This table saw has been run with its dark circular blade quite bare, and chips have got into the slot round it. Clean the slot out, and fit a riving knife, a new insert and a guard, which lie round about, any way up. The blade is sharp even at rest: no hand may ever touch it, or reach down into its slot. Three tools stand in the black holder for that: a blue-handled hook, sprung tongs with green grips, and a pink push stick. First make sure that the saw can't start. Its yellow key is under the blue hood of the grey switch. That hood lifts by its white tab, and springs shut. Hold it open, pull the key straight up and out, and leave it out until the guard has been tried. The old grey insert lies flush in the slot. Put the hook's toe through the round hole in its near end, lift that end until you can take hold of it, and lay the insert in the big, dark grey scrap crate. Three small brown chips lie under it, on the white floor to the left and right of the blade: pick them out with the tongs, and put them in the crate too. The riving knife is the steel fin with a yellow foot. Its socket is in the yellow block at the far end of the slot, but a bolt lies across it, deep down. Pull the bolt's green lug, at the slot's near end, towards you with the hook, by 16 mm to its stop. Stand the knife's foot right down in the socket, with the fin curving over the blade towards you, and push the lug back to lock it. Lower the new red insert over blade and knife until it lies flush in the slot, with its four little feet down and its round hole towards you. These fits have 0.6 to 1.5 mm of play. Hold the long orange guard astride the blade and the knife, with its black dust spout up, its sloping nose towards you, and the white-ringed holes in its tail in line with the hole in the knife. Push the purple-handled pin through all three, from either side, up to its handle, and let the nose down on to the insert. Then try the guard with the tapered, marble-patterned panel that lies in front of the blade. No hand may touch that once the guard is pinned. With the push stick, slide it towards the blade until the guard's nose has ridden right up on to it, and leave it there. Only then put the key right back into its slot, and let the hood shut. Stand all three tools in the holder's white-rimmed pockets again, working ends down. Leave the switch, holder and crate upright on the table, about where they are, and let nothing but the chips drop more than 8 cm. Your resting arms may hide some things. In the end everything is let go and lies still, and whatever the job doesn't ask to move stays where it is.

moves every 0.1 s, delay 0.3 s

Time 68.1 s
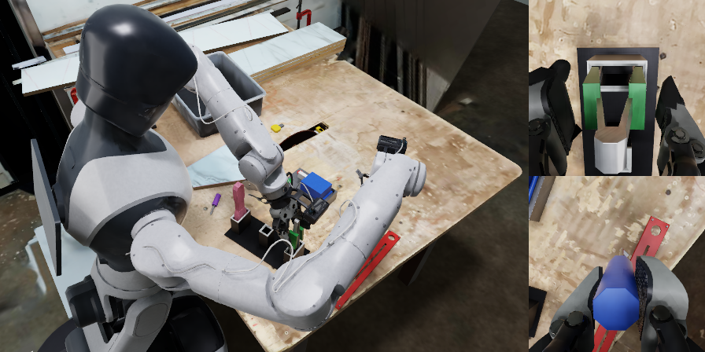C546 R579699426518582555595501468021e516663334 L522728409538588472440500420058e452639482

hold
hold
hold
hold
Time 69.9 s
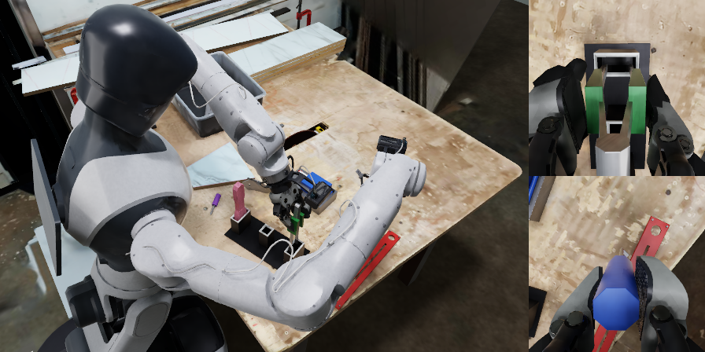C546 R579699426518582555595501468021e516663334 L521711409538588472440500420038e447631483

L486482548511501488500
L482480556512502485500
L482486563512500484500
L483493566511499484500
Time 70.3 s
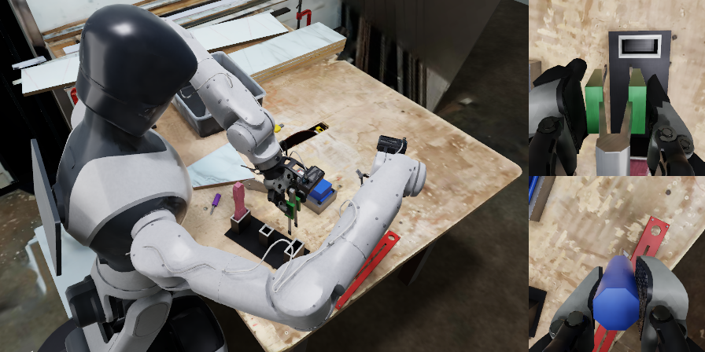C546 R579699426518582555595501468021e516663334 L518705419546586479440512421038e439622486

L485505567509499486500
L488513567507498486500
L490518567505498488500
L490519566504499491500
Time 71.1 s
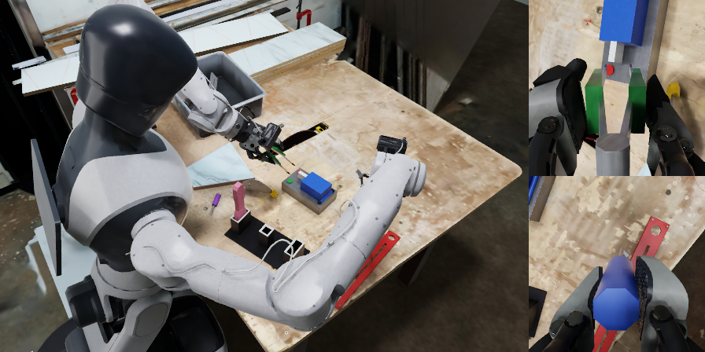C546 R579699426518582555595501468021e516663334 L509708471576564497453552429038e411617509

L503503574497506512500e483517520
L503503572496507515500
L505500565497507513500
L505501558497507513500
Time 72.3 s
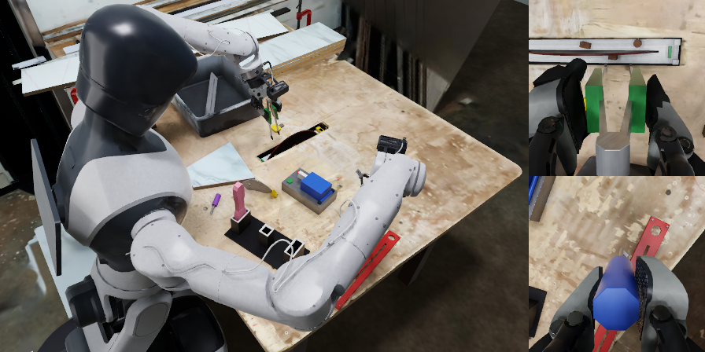C546 R579699426518582555595501468021e516663334 L506717530541587473421519442038e412631522

L501497500
L501497500
L501497499
L501497500
L501497500
L501497500
L501497500
L501497500
L501498500
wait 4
L504513502500500498500
L507527503499500498500
L503529502
L503524503
L505520502
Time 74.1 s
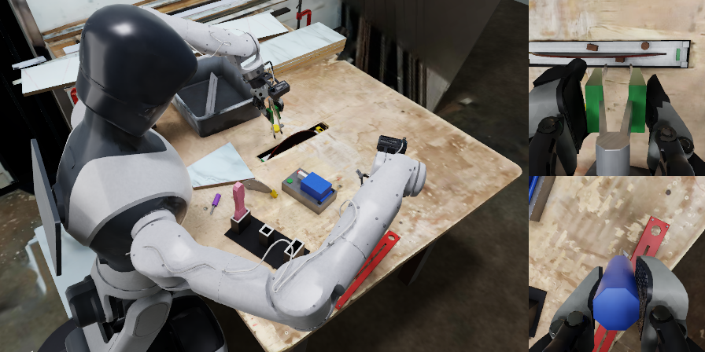C546 R579699426518582555595501468021e516663334 L508719531543586473421521442038e413633523

L503520501
L502516501500500500500
L502512501
L501509500
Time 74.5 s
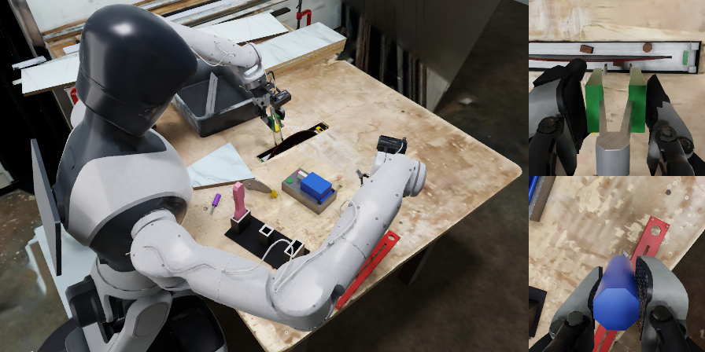C546 R579699426518582555595501468021e516663334 L510729532543586472421521442038e417638524

L501508500e507499496
L501507500e507499496
L500507502
L501506502
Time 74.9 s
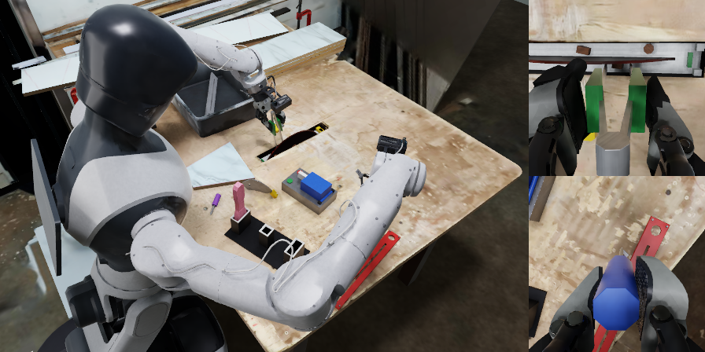C546 R579699426518582555595501468021e516663334 L511733532544585472421521442038e418641525

L500508501
L500507501
L500505500
L500503500500500500483
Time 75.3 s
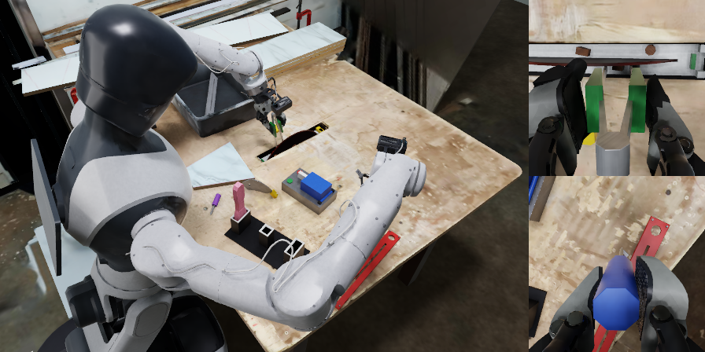C546 R579699426518582555595501468021e516663334 L511735532544585472421521442038e420641524

L500502500500500500483e503497497
L500501500500500500488e503497497
L499502500501500500490
L499502500500500500490
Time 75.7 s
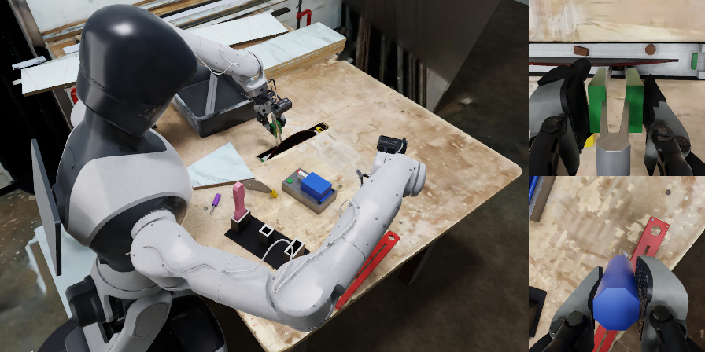C546 R579699426518582555595501468021e516663334 L511736533544585471421521442032e421642524

L499501499500500501490
hold
hold
hold
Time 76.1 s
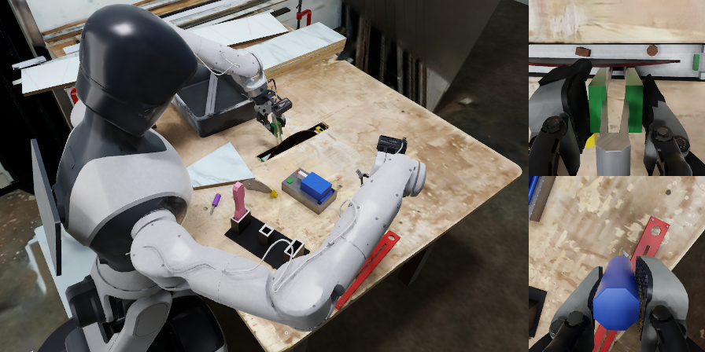C546 R579699426518582555595501468021e516663334 L511736533544585472422521442032e421641523

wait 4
L498495499
L497489499
L497472496
L495460495
L495456495
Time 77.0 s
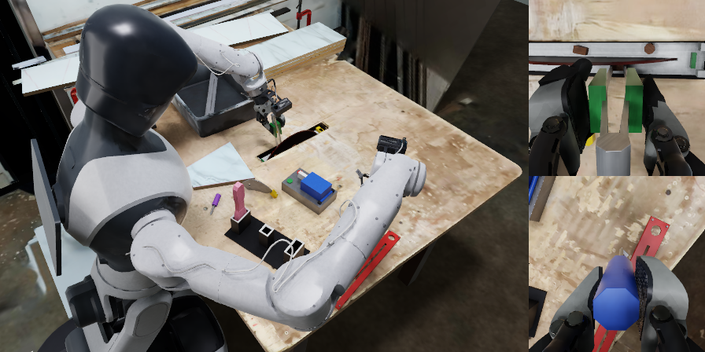C546 R579699426518582555595501468021e516663334 L510735532543586472421521442032e421640523

L494460496
L485466501499496499490
L478469506499493499490
L466466512498489501490
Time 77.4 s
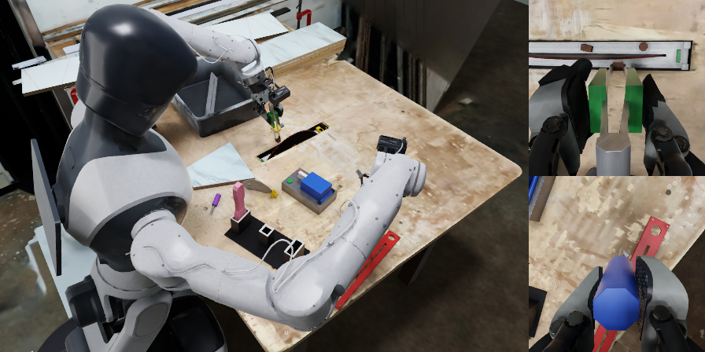C546 R579699426518582555595501468021e516663334 L508721531543586472421520442032e415632521

L459460514497487501490
L456459524497484500490
L455462530496482501490
L456468539496479502490
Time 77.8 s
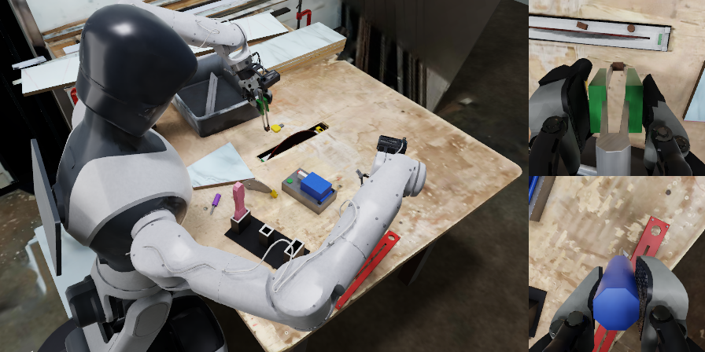C546 R579699426518582555595501468021e516663334 L496708534545586475429517432032e402624519

L459473546496477502490
L462479552496477502490e479498497
L465482555497476502490e483504503
L478494554496478501490
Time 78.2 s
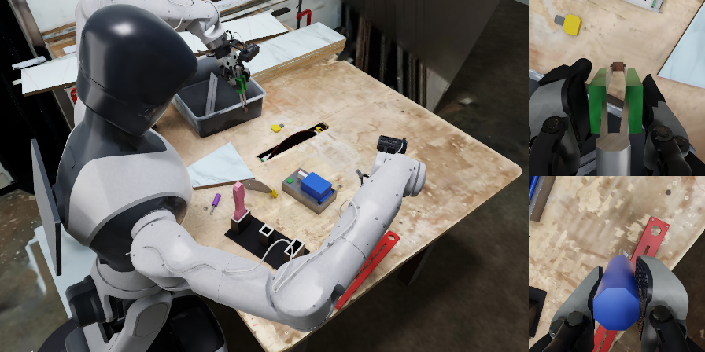C546 R579699426518582555595501468021e516663334 L478694547548586482450510414032e387616515

L489503554497481501490
L495514546497485503490e513520520
L499518539498488502490e509525523
L504527522498493499490
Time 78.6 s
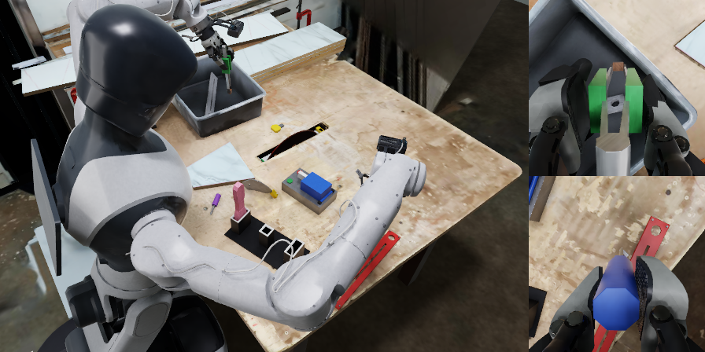C546 R579699426518582555595501468021e516663334 L466689568549587493480504402032e384617516

L502536510499496500490
L500549502e492524517
L500558499e490530519
L502553496
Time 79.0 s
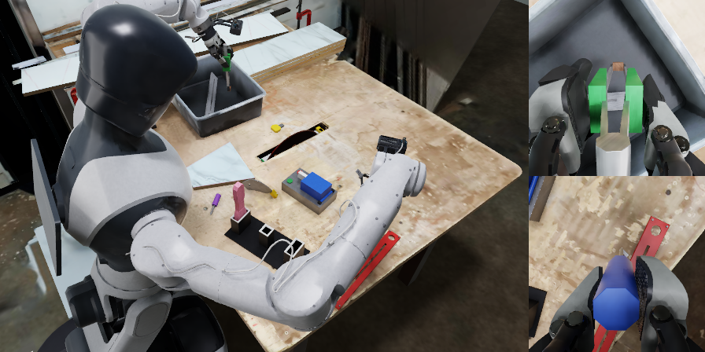C546 R579699426518582555595501468021e516663334 L465698582548588499495501400032e388625523

L502545496
L501533498
L499526498
L501517499e497512506
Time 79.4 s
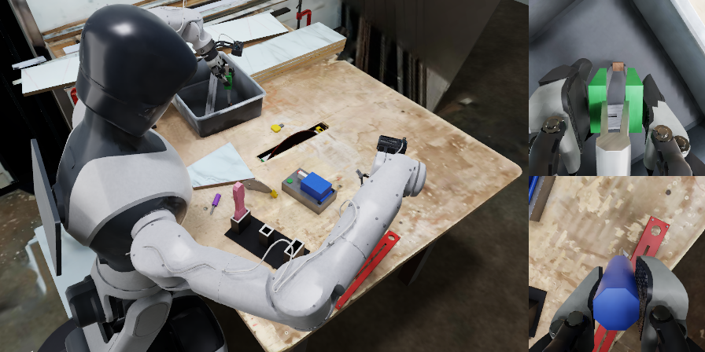C546 R579699426518582555595501468021e516663334 L465719582548588499496501400032e387634529

L501512499e496511505
L502506499
L501503499
L500502499
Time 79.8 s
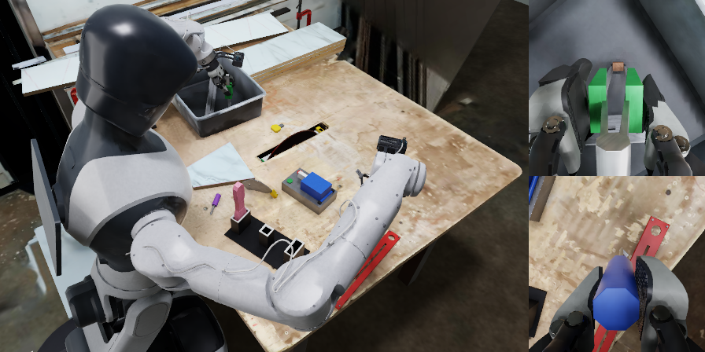C546 R579699426518582555595501468021e516663334 L465728582547588498495501400032e387639531

hold
hold
hold
hold
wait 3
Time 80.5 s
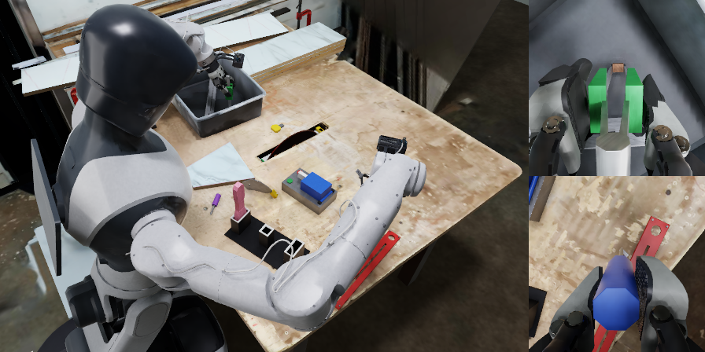C546 R579699426518582555595501468021e516663334 L465729582548588498495501400032e387640531

L501500499500500500514
L501500499500500500505
hold
hold
hold
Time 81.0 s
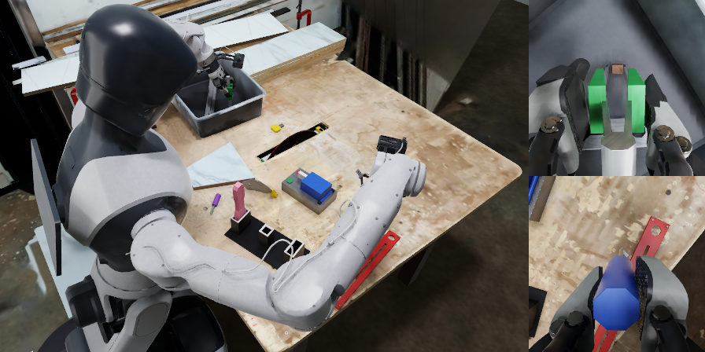C546 R579699426518582555595501468021e516663334 L465729582548588498496501400038e387640531

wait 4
L500493501
L500486501
L501468501
L501454501
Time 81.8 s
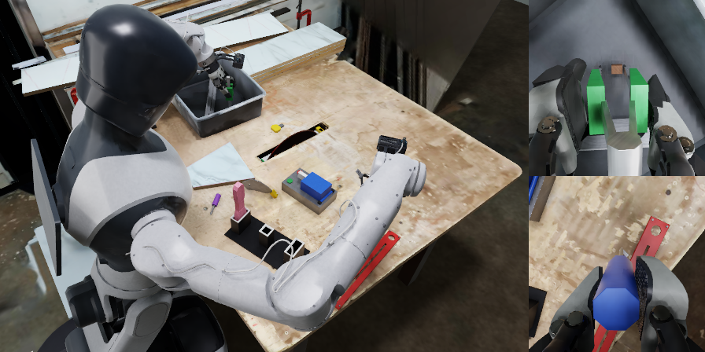C546 R579699426518582555595501468021e516663334 L465729581547588498496500400039e386639531

L503441502
L502435504e489489493
L503442504e490494496
L506451501501501497500
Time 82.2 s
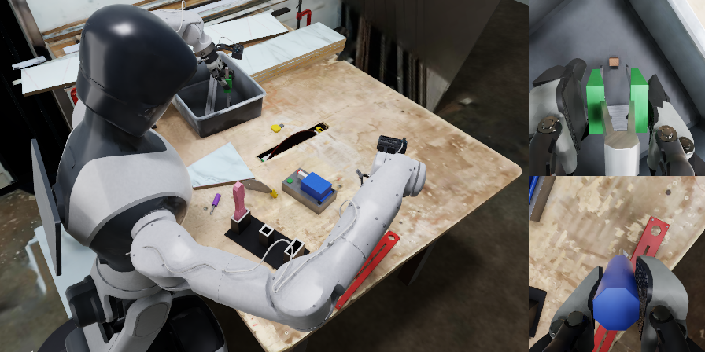C546 R579699426518582555595501468021e516663334 L465717581547588497495499400039e384635529

L509468491501505499500
L514478483501507499500
L523488467501512499500e501500500
L530492455502517500500e504501501
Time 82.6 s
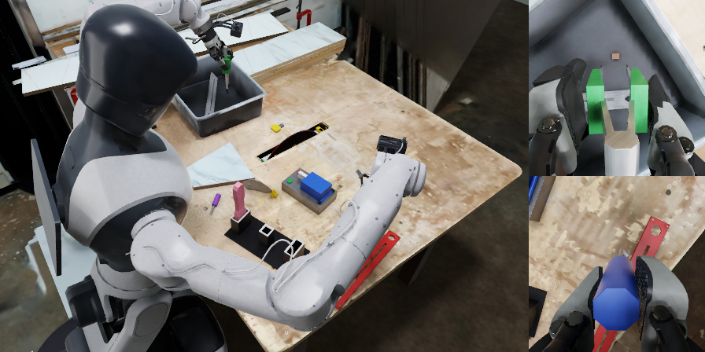C546 R579699426518582555595501468021e516663334 L466697580547588497494500400039e382632527

L535502446503519497500
L536512443506519495500
L533524443507518493500
L532530445508517492500
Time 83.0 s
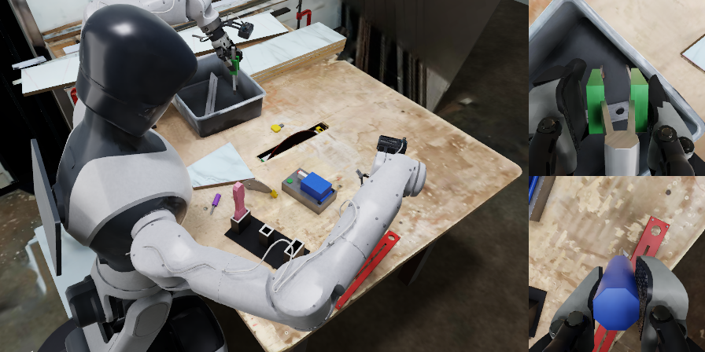C546 R579699426518582555595501468021e516663334 L475692566546588491475503403039e384631526

L529534446506518494500e507516509
L529532445505521496500e518514508
L527526453502521499500
L523522459500521503500
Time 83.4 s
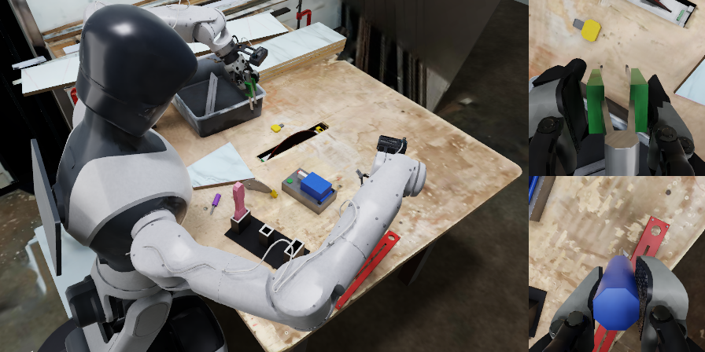C546 R579699426518582555595501468021e516663334 L490702545552585488452517414039e385632527

L519516472500517503500
L516512479500513502500
L511507487501508501500
L507504492501505501500
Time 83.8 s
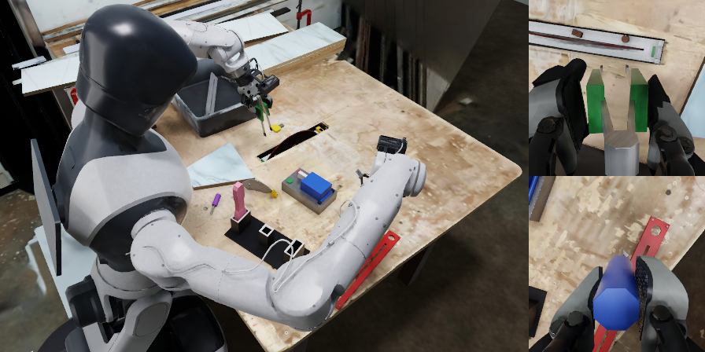C546 R579699426518582555595501468021e516663334 L500714524545585474427519435039e397636529

L504501497
L503499500
L502498501
L501498501
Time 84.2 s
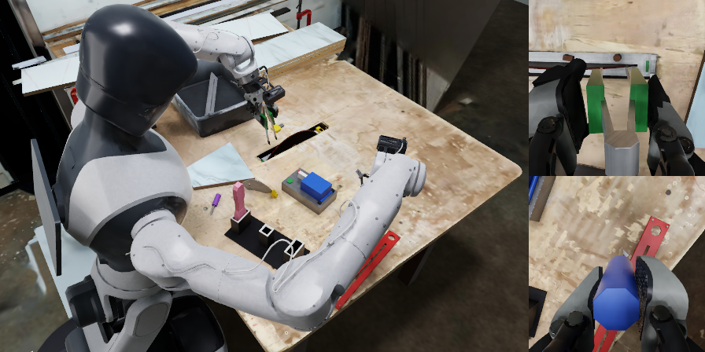C546 R579699426518582555595501468021e516663334 L503716520541586471421517441039e403636528

L501498501
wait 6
L500515499499501500500
L500529498498501500500
L498529499
L501523501
L504520502
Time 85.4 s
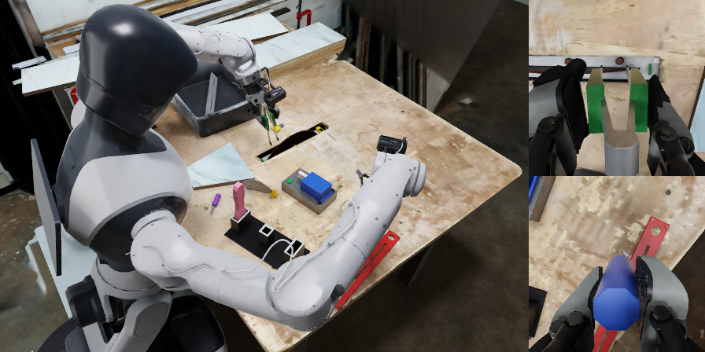C546 R579699426518582555595501468021e516663334 L504719520541586470421518442039e405638528

L502520502
L502516501
L503513501
L502509500
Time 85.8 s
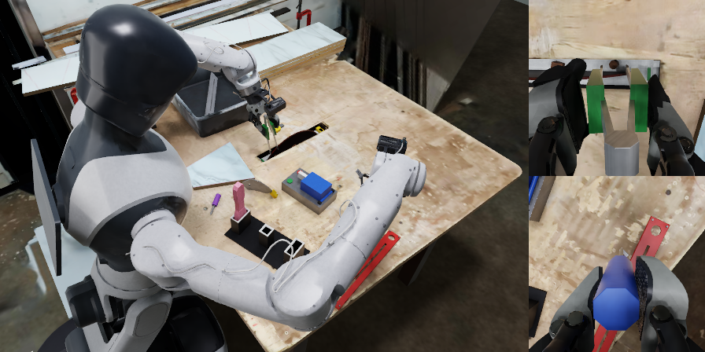C546 R579699426518582555595501468021e516663334 L504729521541586469421517442039e407642530

L501507500
L502506500
L501507500e507498497
L501506501e507497497
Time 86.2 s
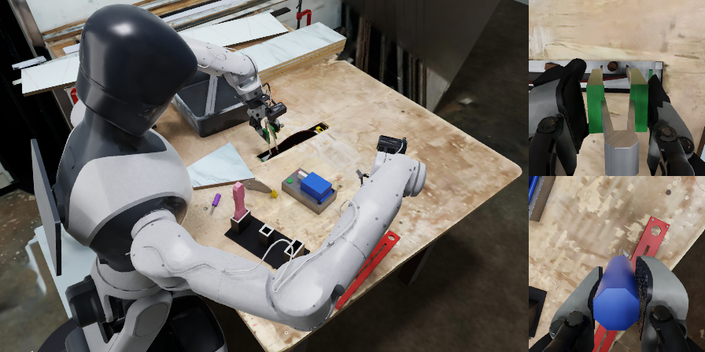C546 R579699426518582555595501468021e516663334 L505733521541586469421517442039e409645530

L500506502
L502505502
L501505501
L500503501500501500482
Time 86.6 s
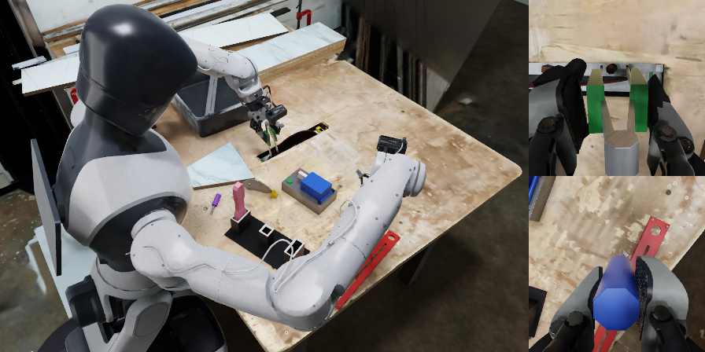C546 R579699426518582555595501468021e516663334 L505735521541586468420517442039e411644529

L500502500500501500482
L500501499500500500488
L500501499500500500490
L500501499500500500490
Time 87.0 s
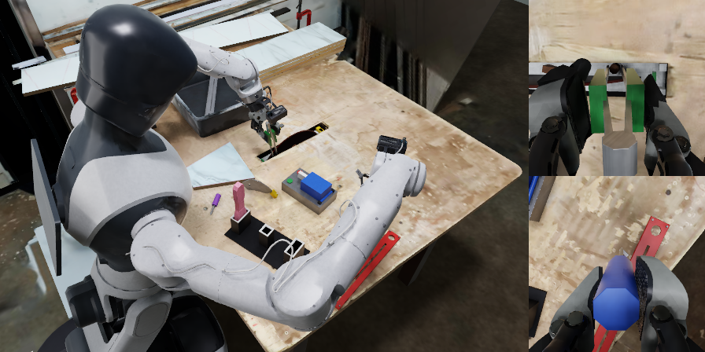C546 R579699426518582555595501468021e516663334 L506737522541586468420517442032e411645529

L500501499500500500490
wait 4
L498494499
L497488498
L496472497
L495460496
L496457498
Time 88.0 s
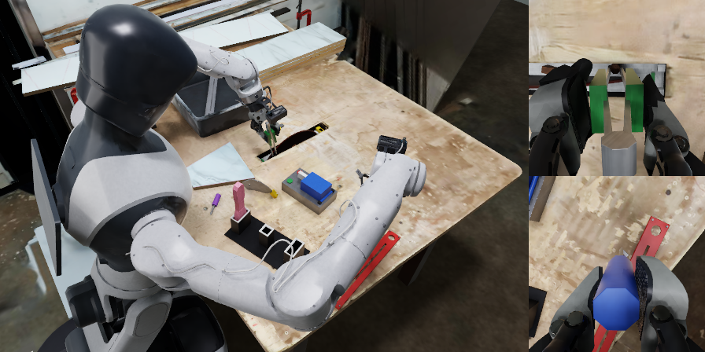C546 R579699426518582555595501468021e516663334 L505736521541586468420517442031e411644529

L495461499
L492468509500496500490
L491472518499492500490
L486469533499488501490
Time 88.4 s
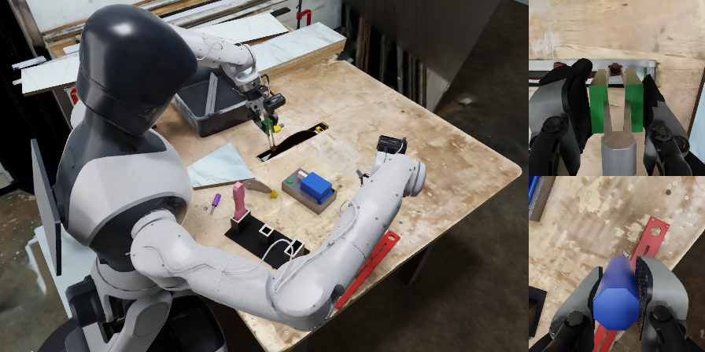C546 R579699426518582555595501468021e516663334 L503722519541586468420516442031e405638528

L483463542498485501490
L481462553498481501490
L477465557498480501490
L475471560498478502490
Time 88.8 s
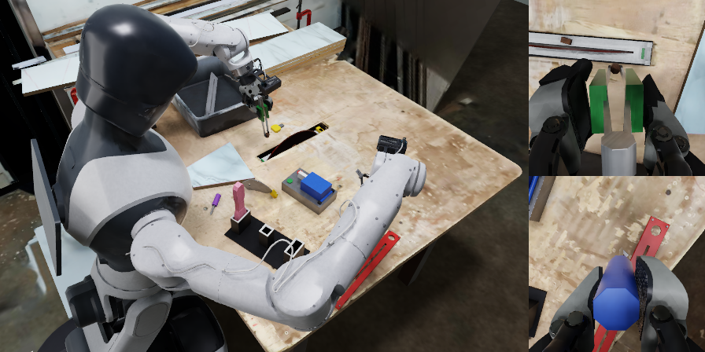C546 R579699426518582555595501468021e516663334 L498710528543586471428513432031e399633527

L475474561497477502490
L474478562497478502490e489505504
L474480563498478502490e492510506
L477490558497479501490
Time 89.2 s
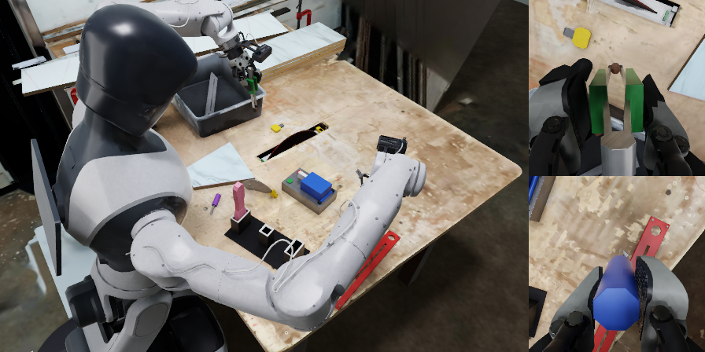C546 R579699426518582555595501468021e516663334 L488697550547586481451508413031e391629526

L478498553497481501490
L480508545498484502490
L484511537499486502490
L490523522499492501490e496518510
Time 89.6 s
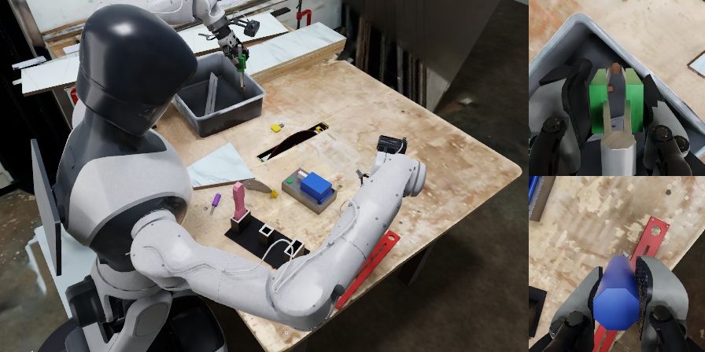C546 R579699426518582555595501468021e516663334 L478691573548587491478502402031e390632527

L494533511500496500490e492521511
L498548502
L500556498
L498554498
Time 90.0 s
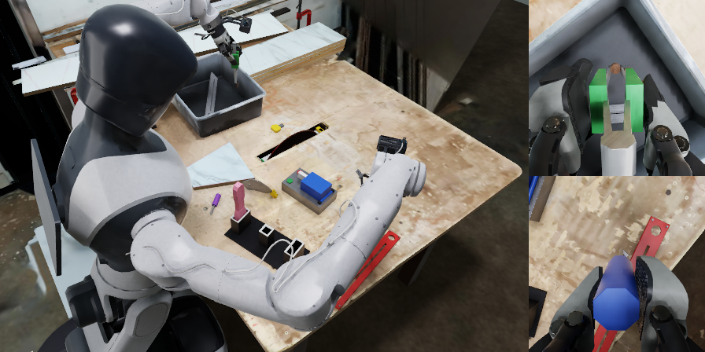C546 R579699426518582555595501468021e516663334 L473698586547588498495501400031e391637530

L497547499
L498534500
L498526499e500514505
L499517500e499512504
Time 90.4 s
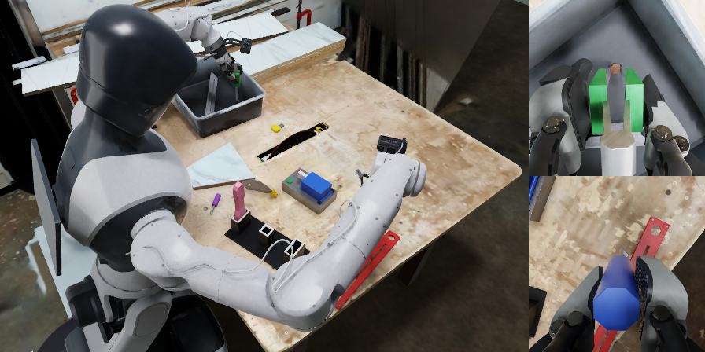C546 R579699426518582555595501468021e516663334 L473719586548588498495501400031e390644533

L500512499
L500505500
hold
hold
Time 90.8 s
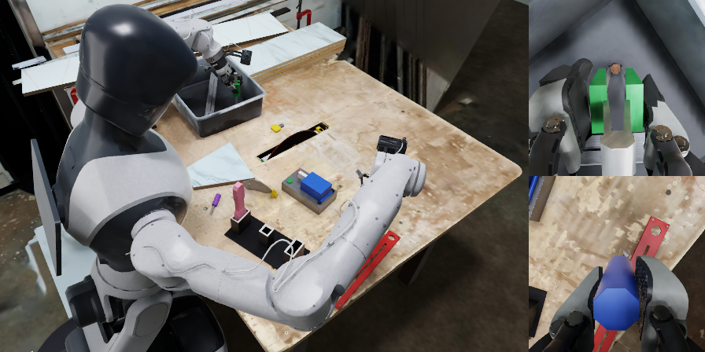C546 R579699426518582555595501468021e516663334 L472729586548588498495501400031e390648534

hold
hold
L499501501500500500514
L500501501500500500505
hold
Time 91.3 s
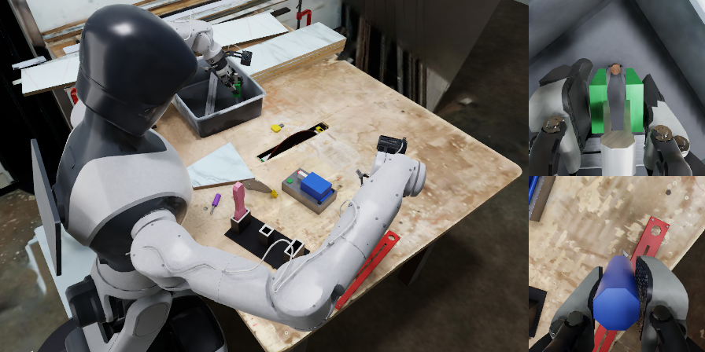C546 R579699426518582555595501468021e516663334 L473729586548588498495501400031e390649535

hold
hold
hold
hold
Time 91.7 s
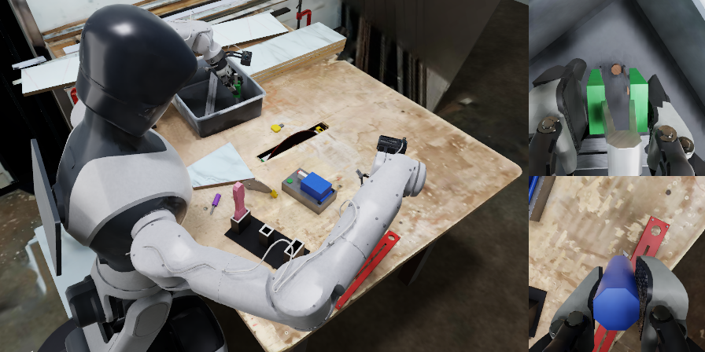C546 R579699426518582555595501468021e516663334 L473729586548588498495501400038e390649535

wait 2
L499493500
L499486500
L502468500
L502454500
L503441501
L503435502
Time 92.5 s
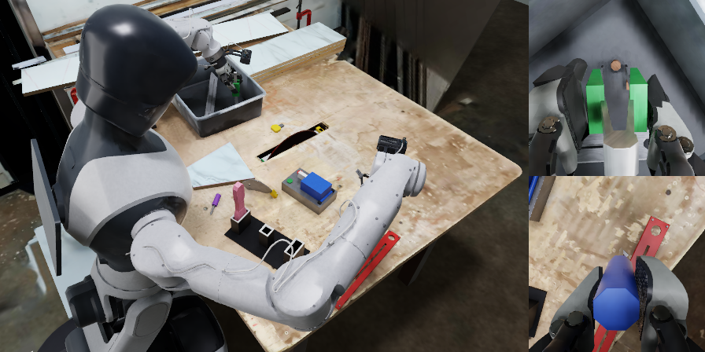C546 R579699426518582555595501468021e516663334 L472726586547588498495500400038e390647534

L505441502
L505450501e502493497
L510467492501504498500e501498499
L518477483501507496500
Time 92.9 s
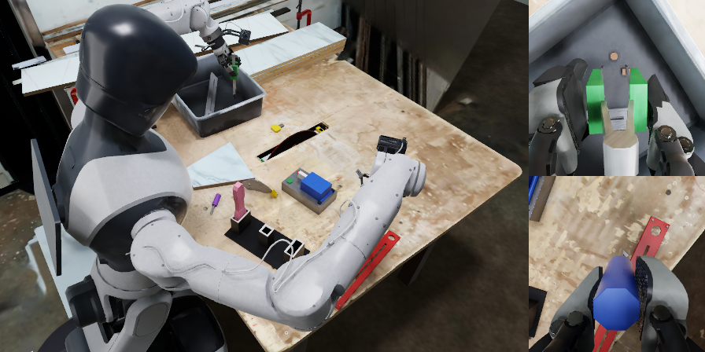C546 R579699426518582555595501468021e516663334 L472705586547588497495499400038e388642532

L525488468502512497500
L533490456503517496500
L538500447505520495500
L538509445507520494500
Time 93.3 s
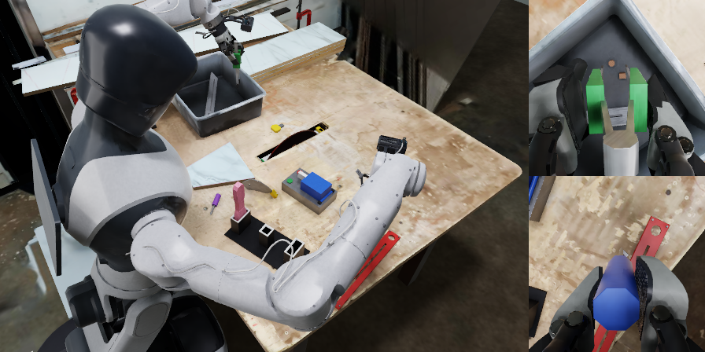C546 R579699426518582555595501468021e516663334 L476693581548587495488501401038e389639531

L535521444508520494500e499512505
L532528445508519494500e501515507
L533532447506520495500
L535532450507521496500
